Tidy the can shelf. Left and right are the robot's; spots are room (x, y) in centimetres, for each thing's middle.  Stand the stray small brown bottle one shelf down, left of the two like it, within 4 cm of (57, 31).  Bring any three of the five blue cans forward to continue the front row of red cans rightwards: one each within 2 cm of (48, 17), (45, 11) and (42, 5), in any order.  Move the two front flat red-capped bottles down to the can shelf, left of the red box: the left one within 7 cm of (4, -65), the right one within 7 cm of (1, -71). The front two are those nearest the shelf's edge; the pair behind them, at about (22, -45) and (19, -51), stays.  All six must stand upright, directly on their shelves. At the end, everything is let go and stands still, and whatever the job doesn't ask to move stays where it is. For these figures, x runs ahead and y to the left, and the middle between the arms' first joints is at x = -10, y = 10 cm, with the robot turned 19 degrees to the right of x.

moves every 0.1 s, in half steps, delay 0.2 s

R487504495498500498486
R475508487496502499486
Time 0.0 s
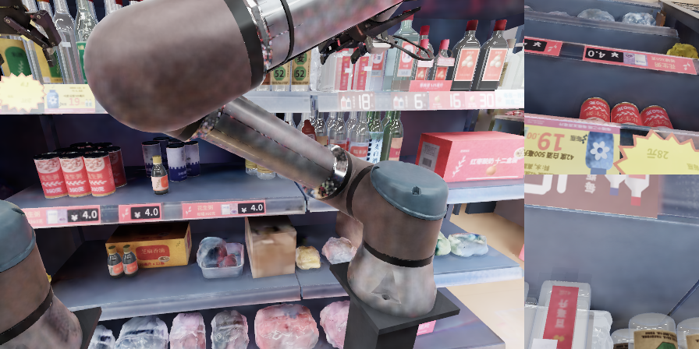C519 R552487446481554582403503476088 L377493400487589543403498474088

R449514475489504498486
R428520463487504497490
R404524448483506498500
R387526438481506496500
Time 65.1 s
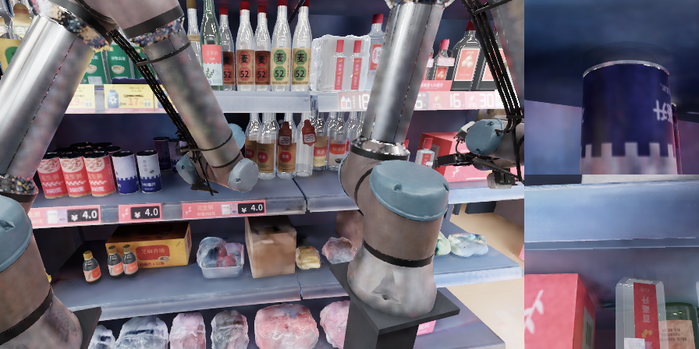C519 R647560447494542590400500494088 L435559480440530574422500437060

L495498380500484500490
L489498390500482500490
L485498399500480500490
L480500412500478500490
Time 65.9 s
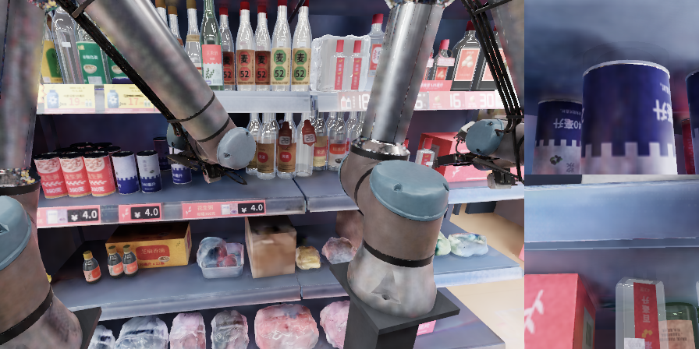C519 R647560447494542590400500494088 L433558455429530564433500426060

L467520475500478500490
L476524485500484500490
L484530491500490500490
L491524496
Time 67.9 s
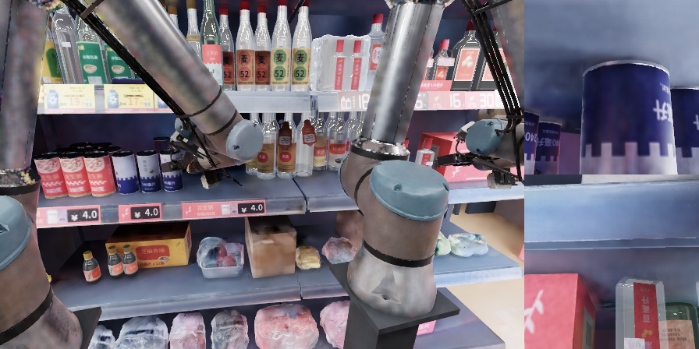C519 R647560447494542590400500494088 L427562450421530554444500417062

L533494476
L562492457498500500517
L587490441498500500517
L610488423498500500517
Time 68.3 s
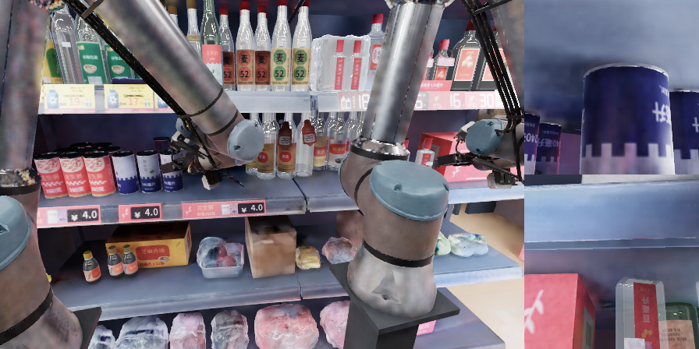C519 R647560447494542590400500494088 L429562449421530554444500417071

L626488414500500500517
L618488417
L606488424
L574492446
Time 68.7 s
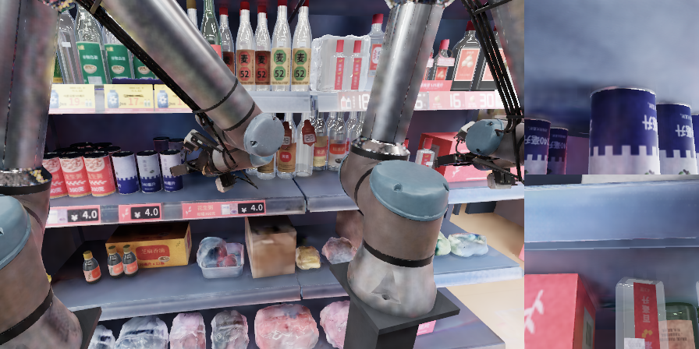C519 R647560447494542590400500494088 L441561441421531554444500417088

L545494465
L524496480
L512498489
L505498495
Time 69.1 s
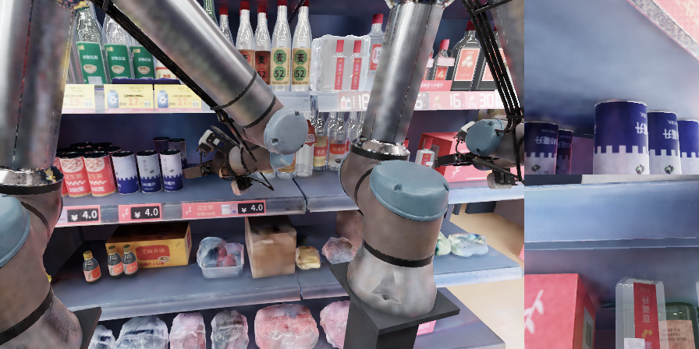C519 R647560447494542590400500494088 L451560434421531554444501417088

L503498497
hold
hold
hold
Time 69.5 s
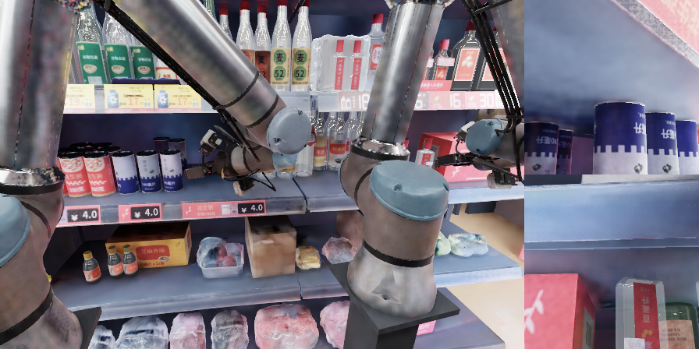C519 R647560447494542590400500494088 L452560433421531554444501417088

hold
hold
hold
hold
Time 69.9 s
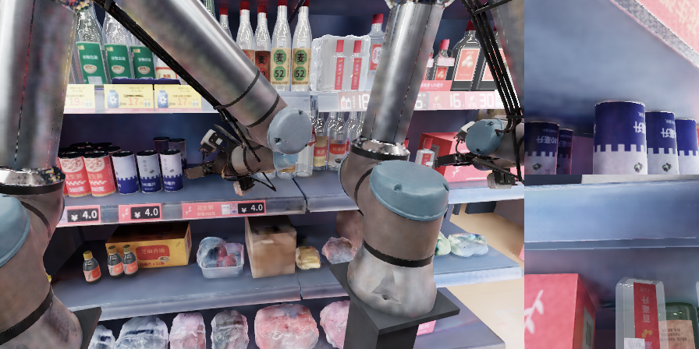C519 R647560447494542590400500494088 L452560433421531554444500417088

hold
hold
hold
hold
